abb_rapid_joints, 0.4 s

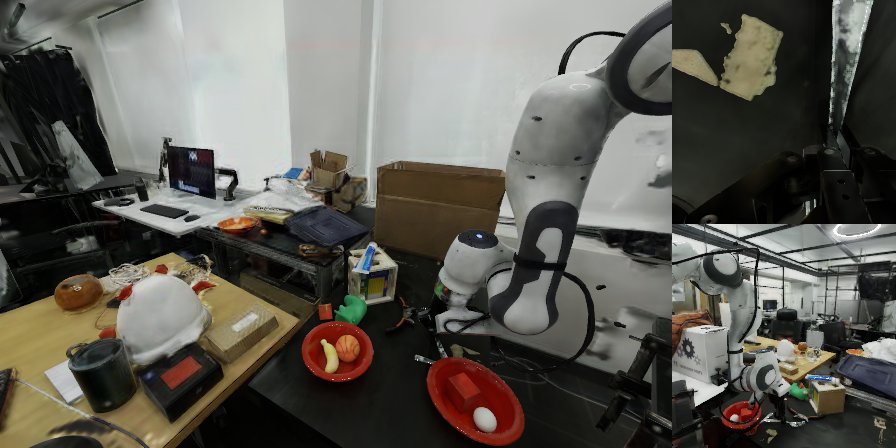R joints 9 60 -16 -118 -26 190 71, 544 -58 24, 19 -16 -97, 69 72 2, 7. Camera 331 521 563, 69 -63 -36, -67 -74 1
MoveAbsJ [9.3,60.3,-16.4,-117.9,-26.0,190.1,71.3], vmax, fine, tool0;
g_MoveTo 7.1;

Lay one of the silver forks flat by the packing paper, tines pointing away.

MoveAbsJ [0.1,51.3,-12.5,-119.6,-31.2,183.5,64.1], vmax, fine, tool0;
g_MoveTo 0.0;
